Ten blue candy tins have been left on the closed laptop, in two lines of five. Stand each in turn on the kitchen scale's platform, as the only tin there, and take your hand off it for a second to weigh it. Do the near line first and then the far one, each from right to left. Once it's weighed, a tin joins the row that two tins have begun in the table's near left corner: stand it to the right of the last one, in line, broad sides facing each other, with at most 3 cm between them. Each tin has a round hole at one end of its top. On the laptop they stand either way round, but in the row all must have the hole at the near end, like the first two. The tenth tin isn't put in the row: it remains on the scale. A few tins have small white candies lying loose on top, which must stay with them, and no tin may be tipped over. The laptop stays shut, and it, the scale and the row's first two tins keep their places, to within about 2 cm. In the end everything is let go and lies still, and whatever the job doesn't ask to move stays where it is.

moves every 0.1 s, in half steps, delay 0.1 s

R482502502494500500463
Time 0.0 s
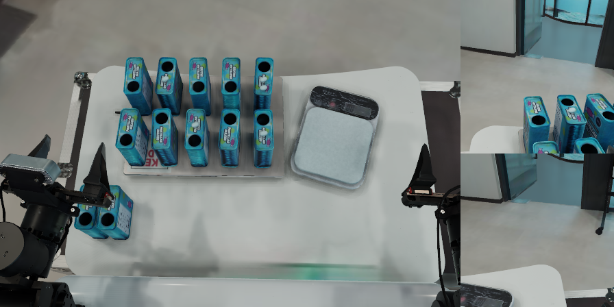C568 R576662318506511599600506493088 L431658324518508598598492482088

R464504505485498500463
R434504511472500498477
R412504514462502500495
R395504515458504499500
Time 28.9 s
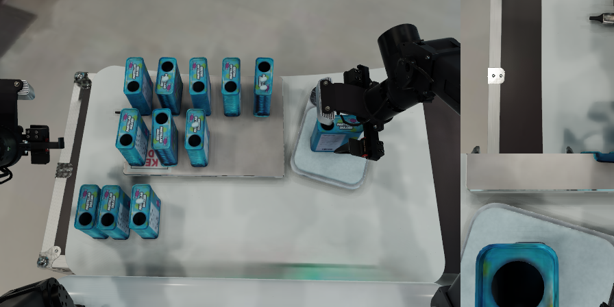C568 R539691340453588501503501600086 L406675331500589546600501498044

R500500500500500485500
R502500499498500469500
R506502500498500442500
R514504498498502421500
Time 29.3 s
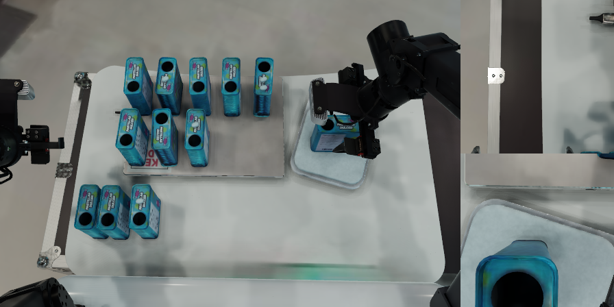C568 R538690340464593500501501600086 L406675331500589546600501498044

R518504496496504411500
R522500495497506406500
R523500495499506425500
R523496495499504444500
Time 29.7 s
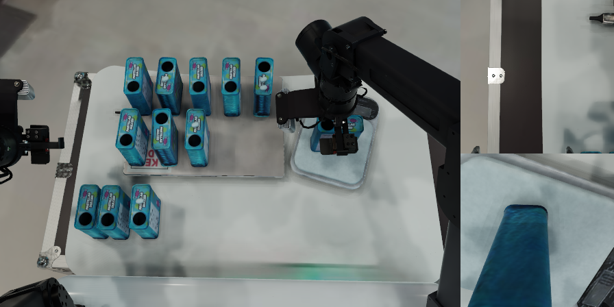C568 R538691340515599498500502600086 L406675331500589546600501498044

R520494498500504468500
R516494499501502483500
R511494501502502493500
R507496502503500495500
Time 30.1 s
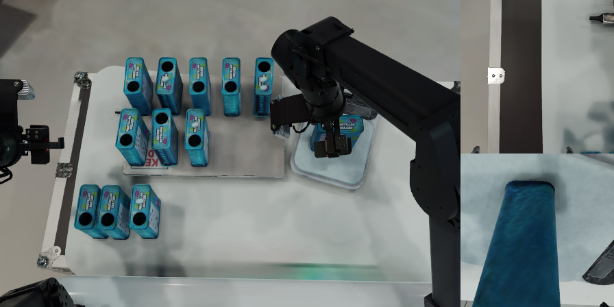C568 R540691340532595496502503600086 L406675331500589546600501498044

R507498502
R507498502
R504498501
hold
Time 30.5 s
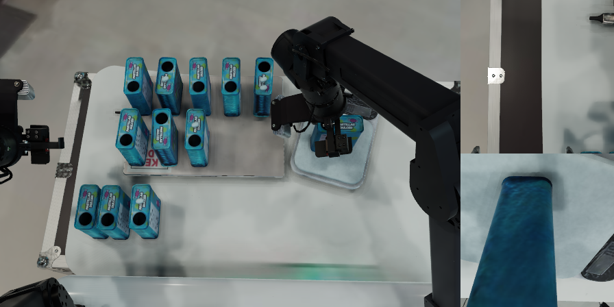C568 R540690340533594497502502600086 L406675331500589546600501498044

hold
hold
R502500499500500500460
R502500499500500500460
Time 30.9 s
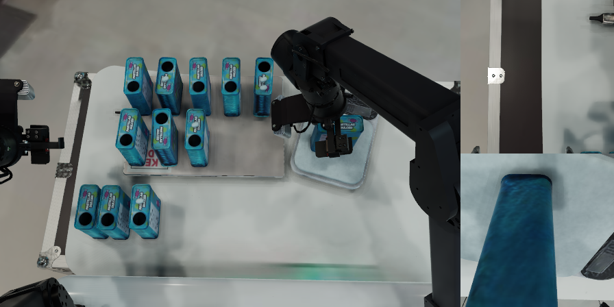C568 R541690340534594497502502600079 L406675331500589546600501498044

R500498500500500500460
R501498502500500500470
R501498502500500500483
R500498500500500500489
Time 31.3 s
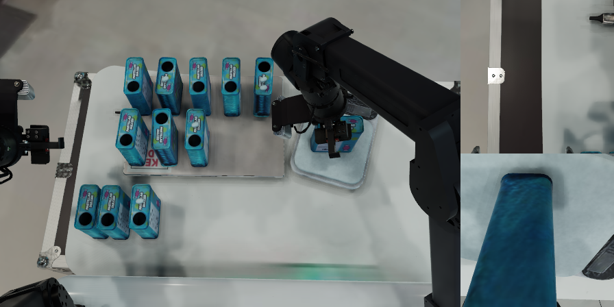C568 R541691340534594497502502600035 L406675331500589546600501498044

R500498500500500500489
R500498500500500500489
R497484499
R493468498500498500490
R466466486500478500490
R441470473500462500490
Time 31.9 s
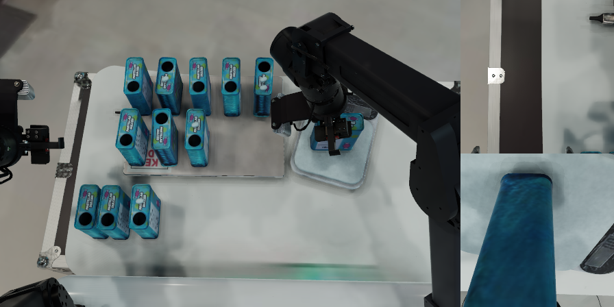C568 R539687339534594499499502600035 L406675331500589546600501498044

R404480457500438500490
R385488451500424500490
R374494448502414499490
R373496451502414499490
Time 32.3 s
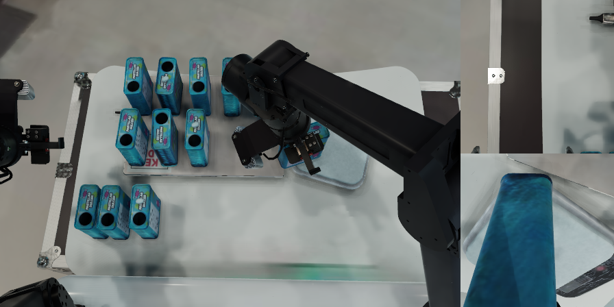C568 R520684331531594511461503592035 L406675331500589546600501498044

R373496453502414499490
R371498453502414499490
R368500454502414499490
R368500454502416499490
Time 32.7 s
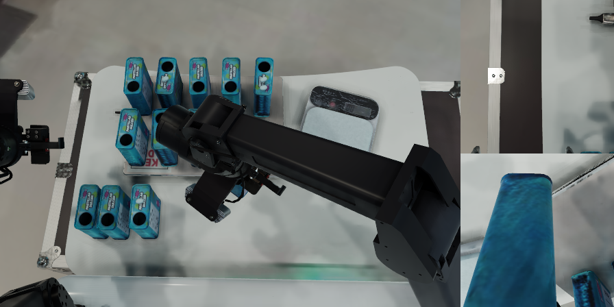C568 R492683319518595526414502552035 L406675331500589546600501498044

R373498459504422499490
R378498462504428499490
R406500476502450499490
R433500488502468499490
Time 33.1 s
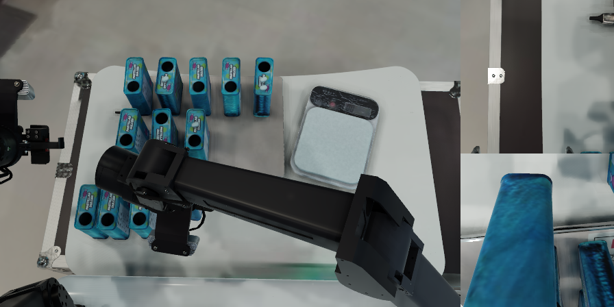C568 R472683312506595532401502514035 L406675331500589546600501498044

R468502498501486497490
R489502499501494497490
hold
hold
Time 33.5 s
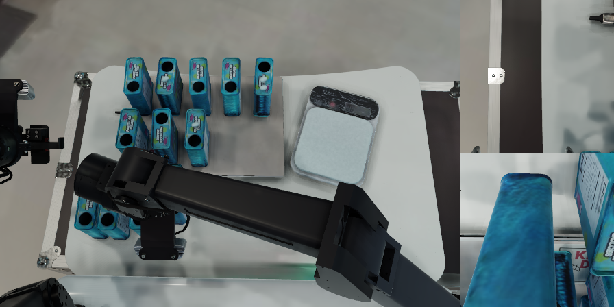C568 R466683311504595532400503505035 L406675331500589546600501498044

R496500501
R496500501
R497500503
R497500503
hold
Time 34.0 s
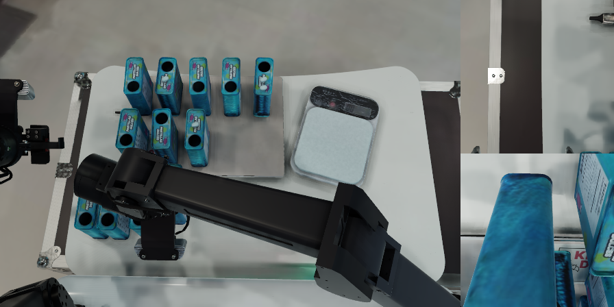C568 R466683311504595532400503504035 L406675331500589546600501498044

hold
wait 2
R495512485
R490524470500498500490
R491550467
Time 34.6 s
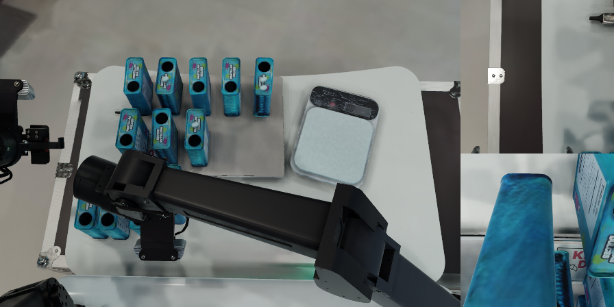C568 R465684310504594533400503503035 L406675331500589546600501498044

R495570477
R498562492
R496542499
R496526501
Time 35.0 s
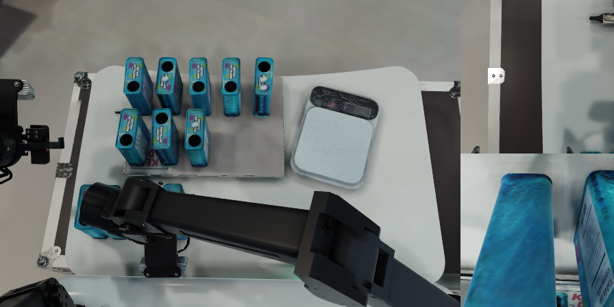C568 R464695306504594533400504502035 L406675331500589546600501498044

R498524501
R502516499
R502508499
hold
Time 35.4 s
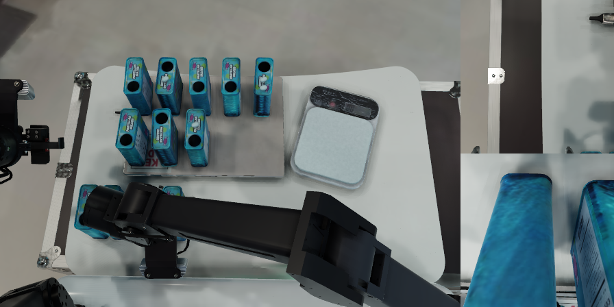C568 R464699306503594533400503502035 L406675331500589546600501498044

R504502501
R504502501
R504502499
R504502499
R504502499
R504502499
hold
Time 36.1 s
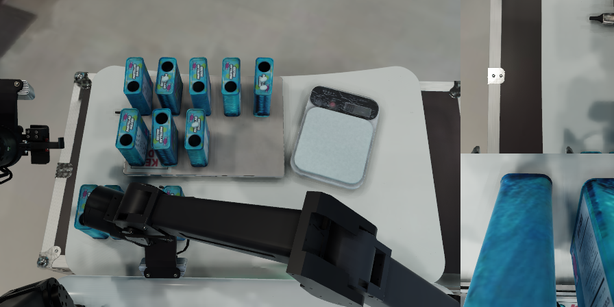C568 R464699306503594534400502502035 L406675331500589546600501498044

hold
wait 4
R501502497500498500514
R499502498498498501510
R498498501500500500505
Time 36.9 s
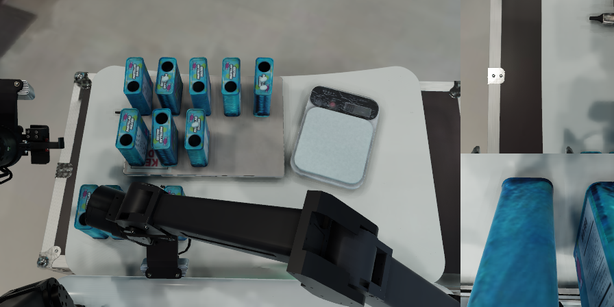C568 R465700305504595532400503503042 L406675331500589546600501498044

R495494504
R496496501
R496498501
R496474501
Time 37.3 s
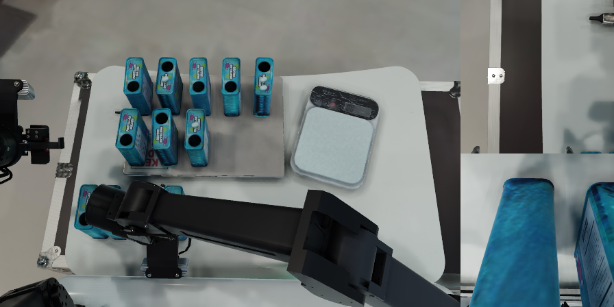C568 R464699306503595532400503503044 L406675331500589546600501498044

R498450501
R503438501500506500500
R507432502498512501500
R518448509488550502500
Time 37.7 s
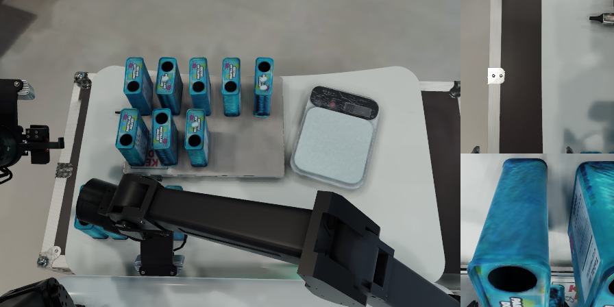C568 R463691306503595532400502504044 L406675331500589546600501498044

R528464516476584504500
R540488519470608510500
R547500516468618510500
R535496516473622519500
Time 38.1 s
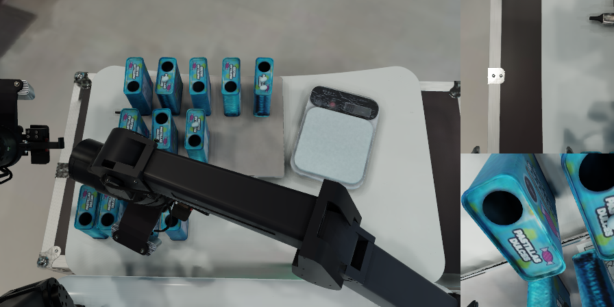C568 R468683311510599513421500561044 L406675331500589546600501498044

R528498514476622523500
R519494519484622528500
R508488525492622534500
R498486532500622538500
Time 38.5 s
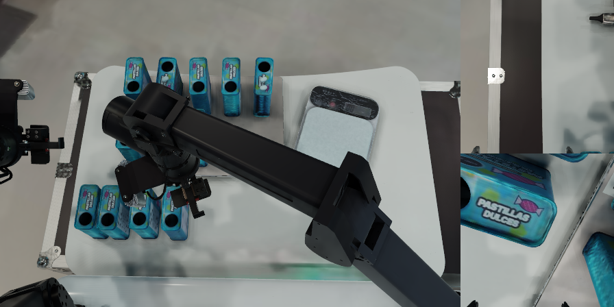C568 R474684314503600499477501597044 L406675331500589546600501498044

R493488536504624539500
R488488540512624536500
R486486542517624534500
R488486548524624530500
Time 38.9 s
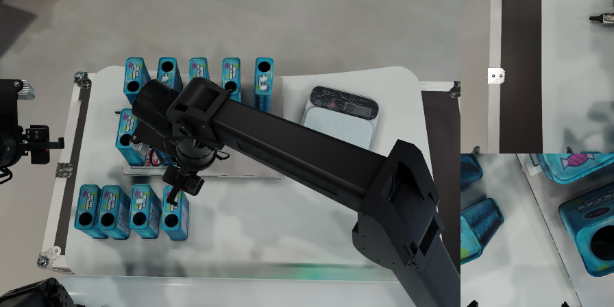C568 R475683320485598510551499586044 L406675331500589546600501498044

R489486550528624527500
R491490549531620519500
R495494550531616513500
R501510542521582508500
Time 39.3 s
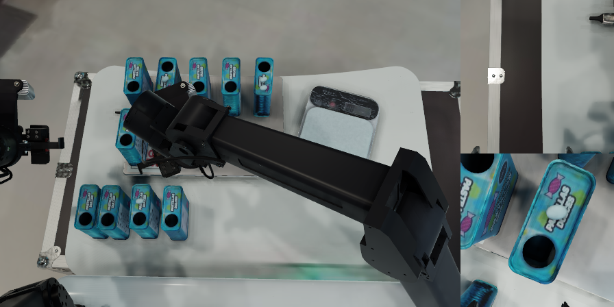C568 R473680329492592538596497527044 L406675331500589546600501498044

R509522533511548503500
R507514523507522502500
R504504513504510501500
R500498506
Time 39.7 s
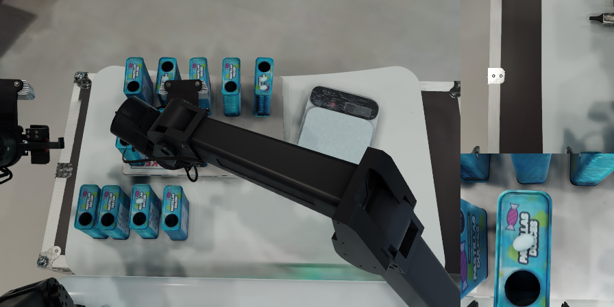C568 R474684333502589545600498499044 L406675331500589546600501498044

R499498504
R499500504
R499500504
hold
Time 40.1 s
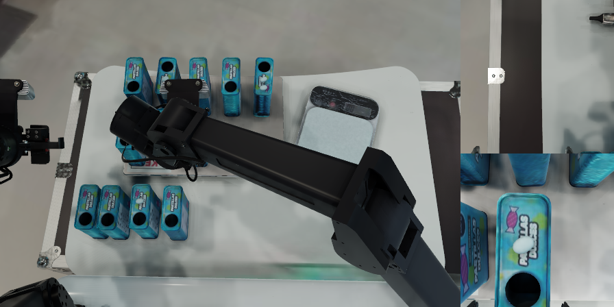C568 R473683334503589546600498498044 L406675331500589546600501498044

hold
hold
hold
R499506504500500500507
R501510508500500500507
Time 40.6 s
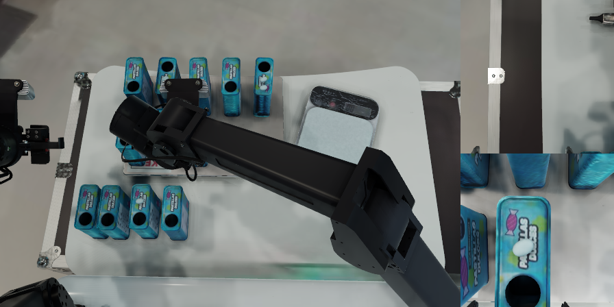C568 R473683334503589546600498497046 L406675331500589546600501498044

R501512510
R500512513
R499514511500502500500
R501514510
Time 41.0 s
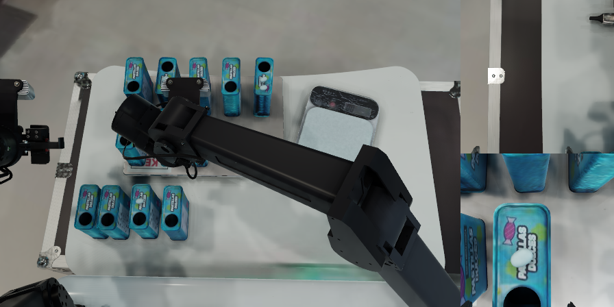C568 R474685335503588547600498496051 L406675331500589546600501498044

R502512512
R500510513
R500512513
R499514511
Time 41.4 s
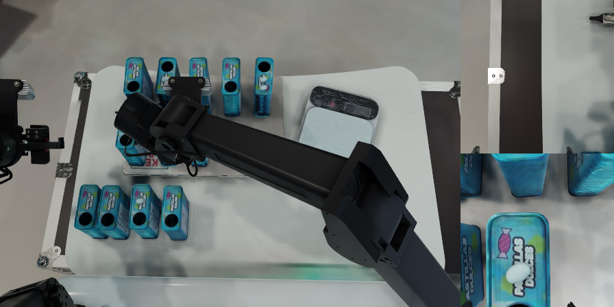C568 R474688337504588547600498495051 L406675331500589546600501498044

R499514511
R499514511
R499514511
R499514511
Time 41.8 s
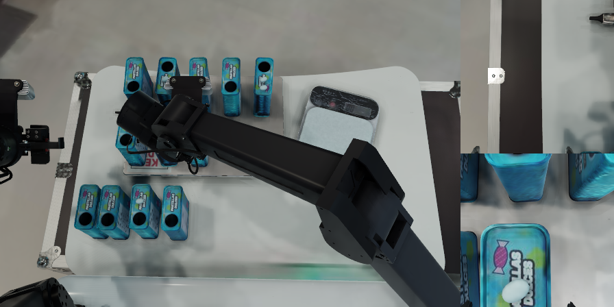C568 R474690339504588547600498495051 L406675331500589546600501498044

R499514511
R499514511
R498512507
R497506503
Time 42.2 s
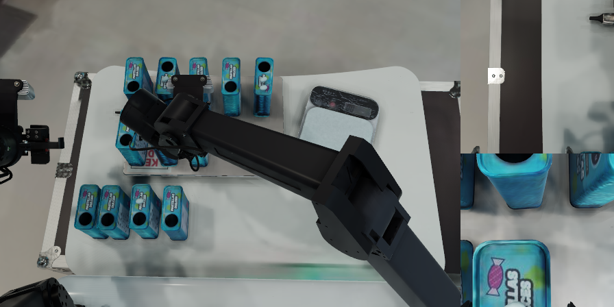C568 R474692341505588547600497495051 L406675331500589546600501498044

R496502501
R496500501
hold
hold
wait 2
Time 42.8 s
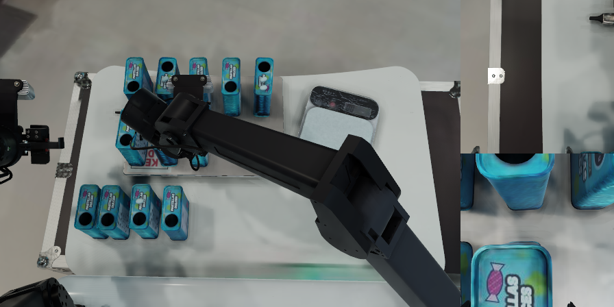C568 R474693341504588547600498496051 L406675331500589546600501498044

hold
hold
R500500500500500500472
R500500500500500500472
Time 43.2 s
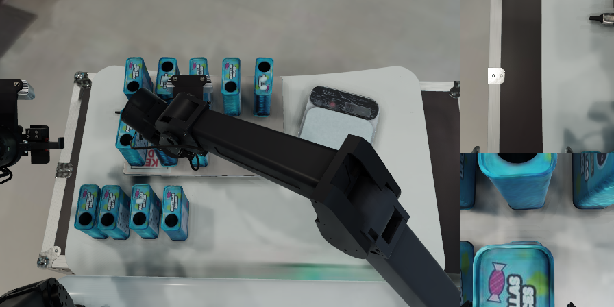C568 R474693341504589546600498496039 L406675331500589546600501498044

R500500500500500500485
R500500500500500500489
R500500500500500500489
R500500500500500500489
R504484499
R506468500
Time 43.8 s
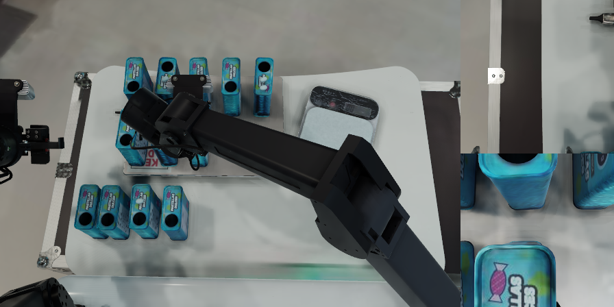C568 R474693341504589546600498496035 L406675331500589546600501498044

R540462500
R570458503
R605464506
R623474509
